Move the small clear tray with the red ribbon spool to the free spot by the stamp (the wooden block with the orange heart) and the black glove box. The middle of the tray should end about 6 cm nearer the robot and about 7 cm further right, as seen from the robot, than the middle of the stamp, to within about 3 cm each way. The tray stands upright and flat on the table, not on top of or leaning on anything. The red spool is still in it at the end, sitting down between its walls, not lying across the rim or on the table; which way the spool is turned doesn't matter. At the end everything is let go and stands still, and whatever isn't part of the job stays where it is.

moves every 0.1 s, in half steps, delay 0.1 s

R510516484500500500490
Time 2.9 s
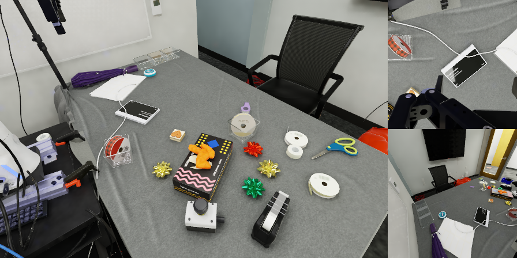C542 R397543415492599514466484593088e308478331

R521532469498500502490
R533550451498500502482
R546562439498500502491
R550566435498500500492
R537550451
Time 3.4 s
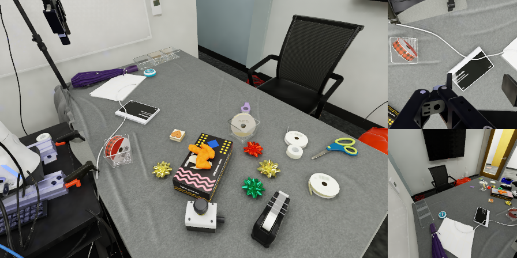C542 R401551408489599512468485593068e309478331

R535550453498498500490
R537552451498498500490
R543560443498498500492
R537548455
R537552453498498500490
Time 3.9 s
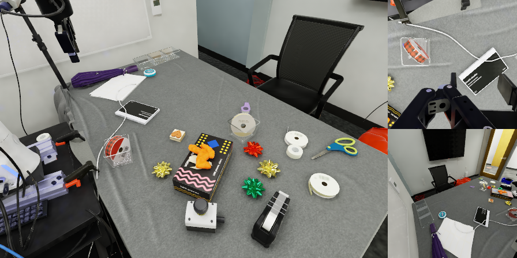C542 R407561399487599511468485594058e312476333

R539556451498498500490
R541566443498498500492
R533552455
R533554455498500500490
R537558453496498500490
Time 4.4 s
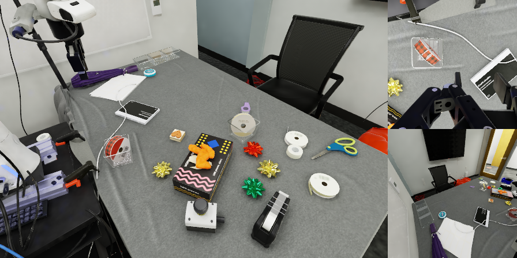C542 R412571391486598511469485594046e316474336

R541568445496498500492
R533554457
R533558455498498500490
R535562455496498500490
R537570447496498500492
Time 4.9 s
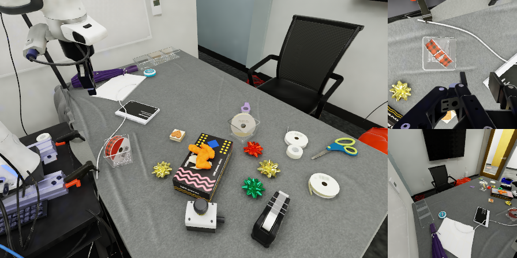C542 R417582384485598509469487594028e323472339

R531556457
R531560457
R533566457498498500500
R535576451496498500500
R527560459
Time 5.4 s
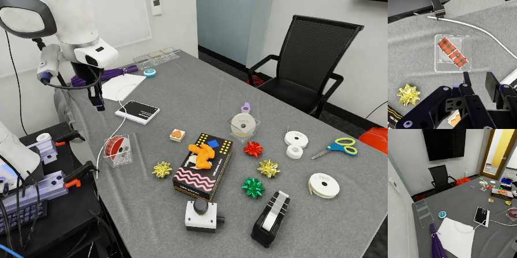C542 R422593377484598508470487594028e332469343

R527564459496498502500
R531568459
R533574457496498502500
R529560463
R527556469
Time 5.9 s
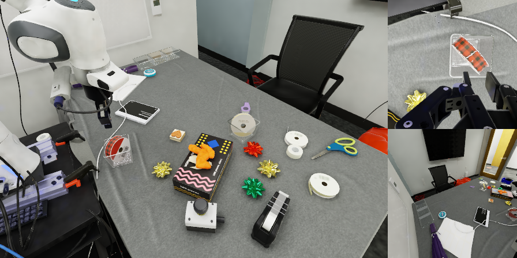C542 R425606370482598506470489595028e344468348

R529546477
R527542481
R524536483
R522530487
R522524489
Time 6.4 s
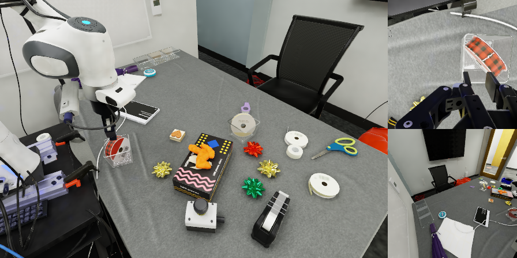C542 R427614367481598505470490595028e353469352

R520520491
R520518491
R518516490
R518516490
R516512492
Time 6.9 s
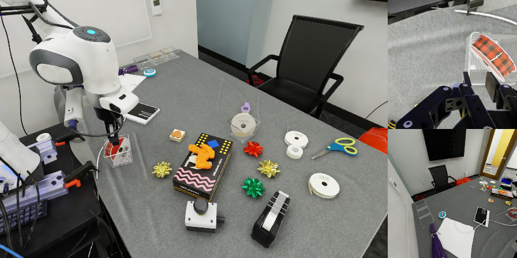C542 R428618365481598504470490595028e357470354

R516506494
R514502496
R514498498
R514498498
R514498498
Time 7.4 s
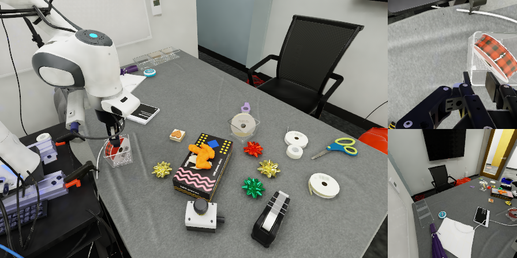C542 R429619365481598505469490595028e359470355

R510498498
R506500498
hold
hold
hold
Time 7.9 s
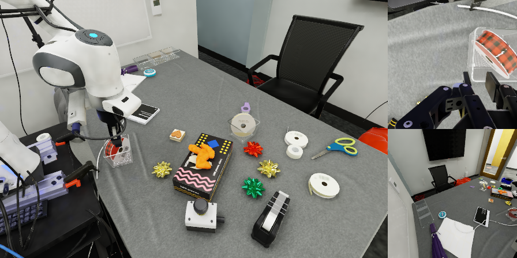C542 R430619365482598505469489595028e360470355

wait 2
R500514504
R500528510
R500542512
R500550516
R498554518498500502500
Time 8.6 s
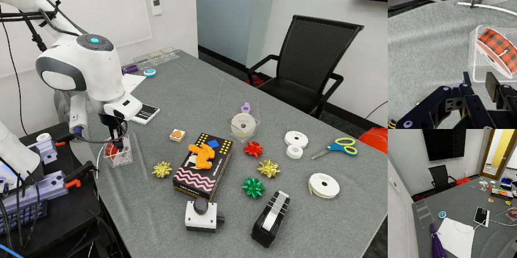C542 R431623365483598506470489595028e363471357

R500556518
R500554516
R502554514
R500552512
R500550512
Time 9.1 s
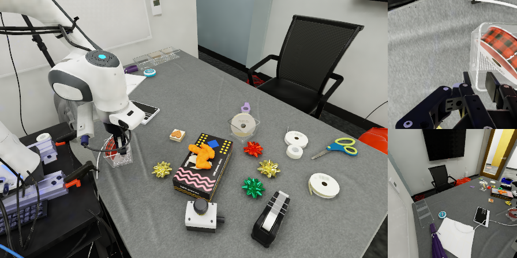C542 R430632367482598506471489595028e372475362

R498542512
R496534510
R496524508
R496516508
R498508508
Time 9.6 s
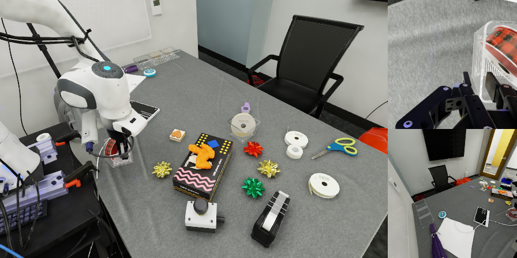C542 R429639367482598505470490595028e377478366

R498504508
R500502506
R500500506
R500500506
R500500506
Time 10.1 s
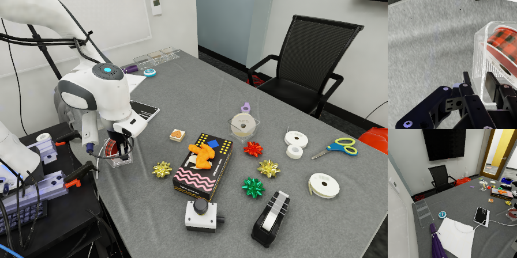C542 R429639367482598505470490595028e378478366

R500500506500500500472
R500500504500500500472
R500500502500500500475
R500500500500500500485
R500500500500500500493
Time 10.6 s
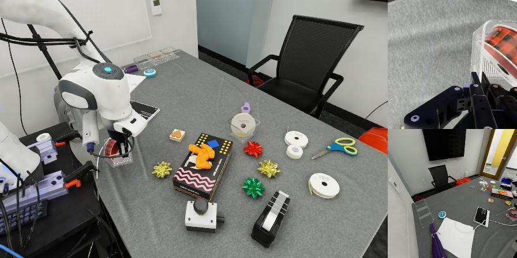C542 R429639368482598505470489595004e378478366

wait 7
R500488500
R500476500
R498448500
R498420500
R494424502
R490438506
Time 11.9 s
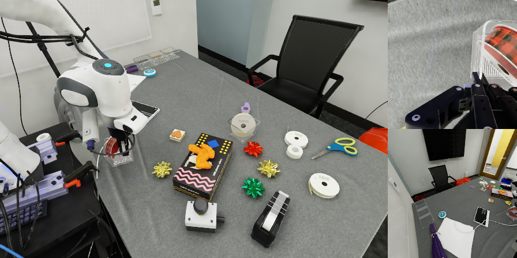C542 R431634367483598504469490594004e375476364

R482460506
R476478503
R480486503
R488492504
R498494502
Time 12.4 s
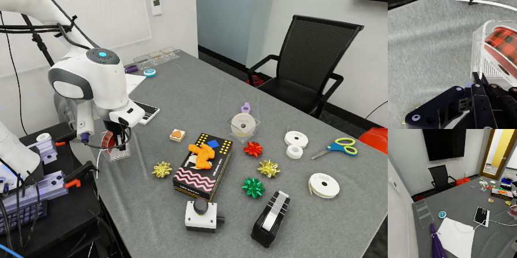C542 R429630368482598505470489595004e369473361

hold
R504500498
R504502498
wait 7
R528496501500510500497
R552490501500520500497
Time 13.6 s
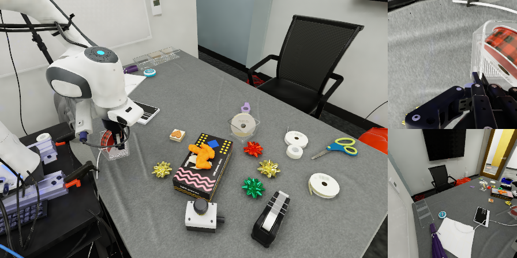C542 R429629368482598505470489595004e369473361

R578490502500530502497
R592494502500536502497
R588502500500534502497
R592510502500536502497
R594514502500536504497
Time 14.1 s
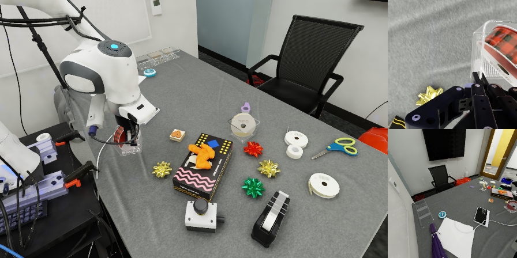C542 R443625369484598509488490599004e373475363

R588516504500534504497
R592516504500536504497
R596516504500538504497
R590514504502534502497
R592518504502534502497
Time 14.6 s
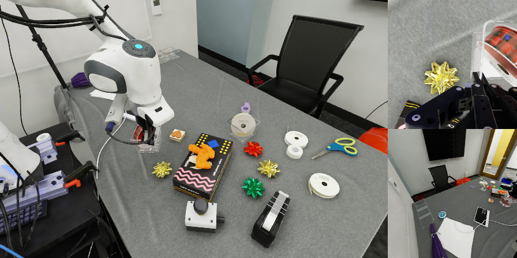C542 R459625369486598511510490599004e382480366

R590522506502536502497
R568522506502528502497
R556536507502518504497
R544546507502512504497
R534542507502508502497
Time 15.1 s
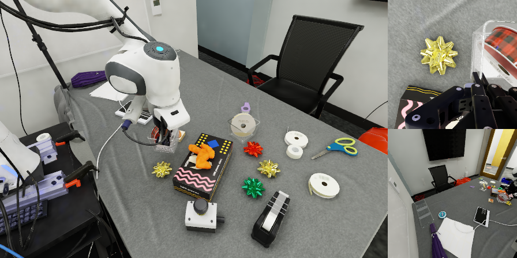C542 R471628369488598513524490597004e389486369

R524546509502506502497
R516544510
R512542510
R512534508
R512532508
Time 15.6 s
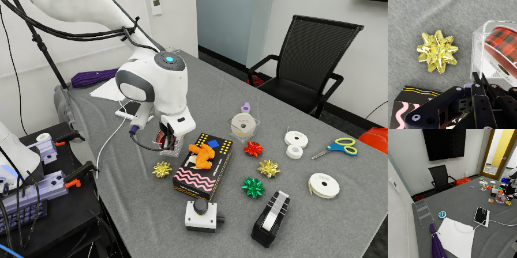C542 R473634369486598512525492596004e394490370

R512530506
R510532506
R510530506
R510530506
R510528506
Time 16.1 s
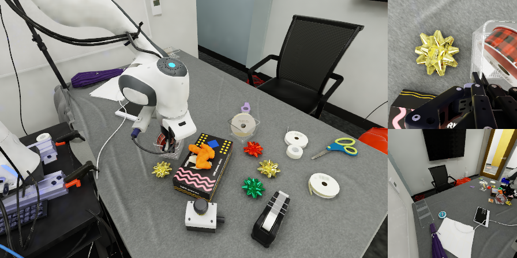C542 R473637369485598512526492596004e396492371

R512524506
R512520506
R510516506504500496497
R510514506504500496497
R510514504504500496497
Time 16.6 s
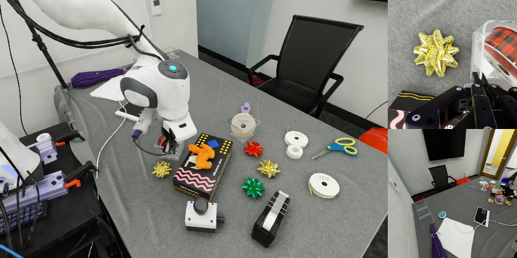C542 R473638369486598513527491596004e397493371

R508512502
R504510500
R502506502
R500504502
R500504502
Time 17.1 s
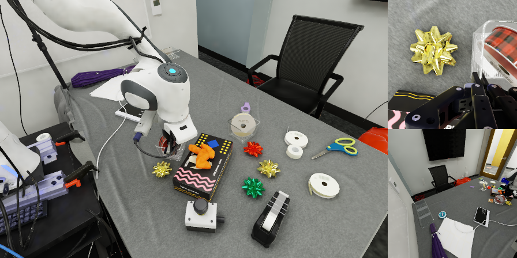C542 R474639370487598514527490596004e398493371

R500504502
R500504502
R500504502
R500504502
R500504502
R500504502
R500504500
R498504500
R498504500500500500519
R498504500500500500519
R498504500500500500517
R500496498500500500508
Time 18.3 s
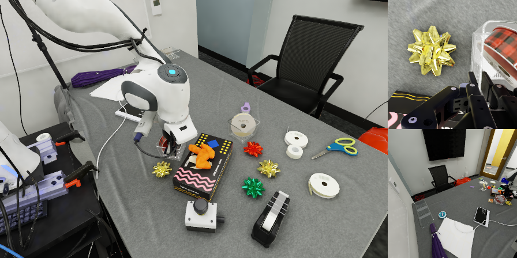C542 R474641370487598514526490596022e398494371

R502488496
R502484496
R500486496
R496488496
R494488498
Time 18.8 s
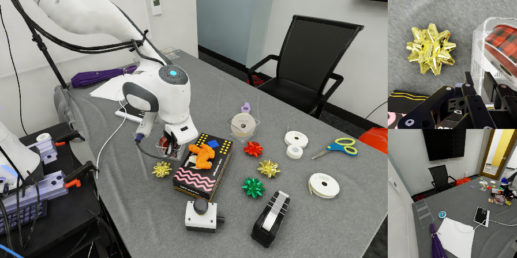C542 R475641370488598514527490596022e399495371

R492490500
R490492500
R488480500
R488468498
R490438494
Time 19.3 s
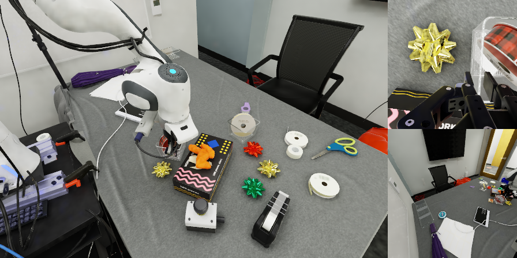C542 R475639370488598515527489596022e397492370

R490416490
R488392488
R486378488
R484376490496502502540
R482378490496502502540
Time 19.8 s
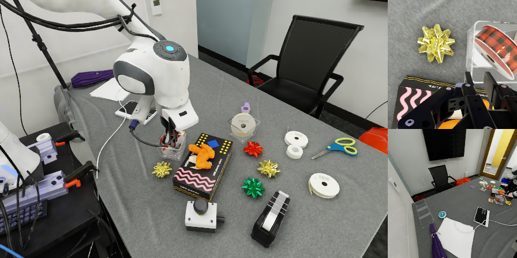C542 R475620368488598516525487596025e389485367

R484418494496502502540
R486458496494504502540
R488490498494504502540
R490508498492504504537
R494510496492502504528
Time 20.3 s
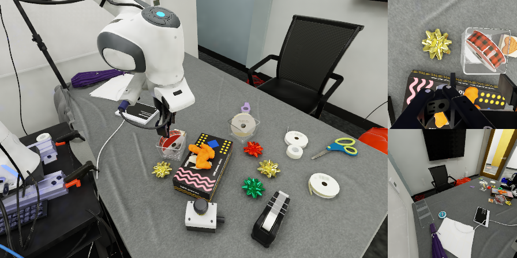C542 R474609367488598517525486596068e381480364

R498508496492502502520
R502506496494502502511
R502506498
R504504496
R504504496
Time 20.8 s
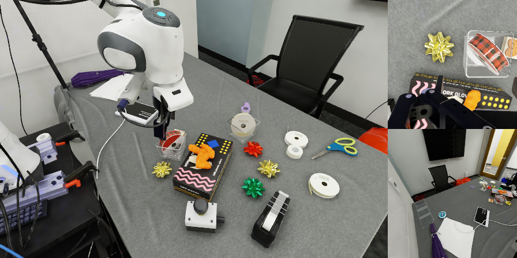C542 R473609367487598515526489596088e381480364

R504504498
R506504498
R506502500
R506500500
R506498500
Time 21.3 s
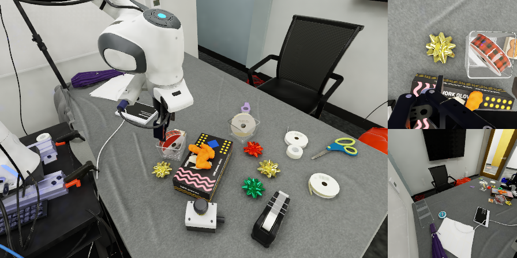C542 R473610367486598514526490596088e382480364

R506498500
R504500500
hold
hold
hold
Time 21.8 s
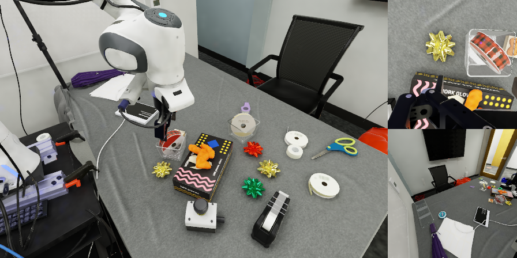C542 R473610367487598514526490596088e382480364

hold
hold
hold
hold
hold
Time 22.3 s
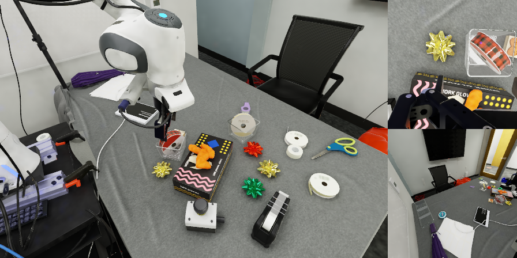C542 R473610367487598514526490596088e382480364

hold
hold
hold
hold
hold
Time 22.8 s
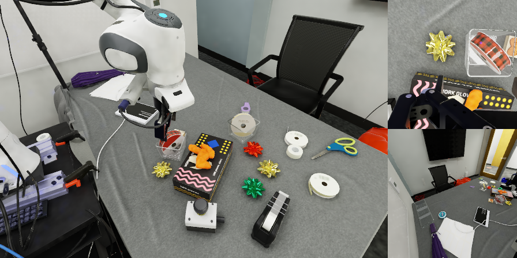C542 R473610367487598514526490596088e382480364

done
